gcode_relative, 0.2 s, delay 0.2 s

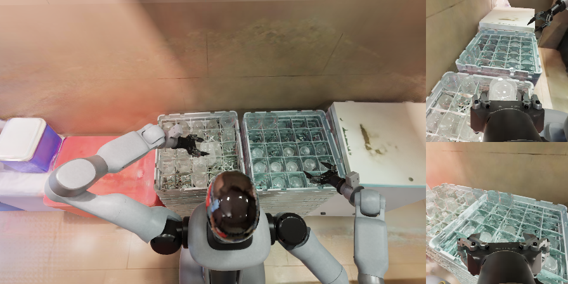R 299 -430 885, 74 34 -58, 42 -91 -1, 101. L 399 66 920, 13 -73 -67, -98 -19 1, 65. Camera -115 50 1942, 47 -1 -88, -4 -100 -1

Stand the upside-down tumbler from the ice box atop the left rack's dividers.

T2 G91 G1 X-9.8 Y-19.8 Z-37.6 A-0.2 B0.0 C-0.8 S23.9
